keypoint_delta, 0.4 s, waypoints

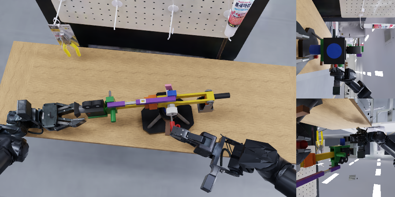R 87 912 239, -91 -4 40, 4 -100 -1, 15. L -219 934 304, 100 -5 7, 7 1 -100, 33. Camera 1164, 0 93 36, 100 0 0

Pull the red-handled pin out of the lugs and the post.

R499498494503488505502518507 L500500500500500496500500505
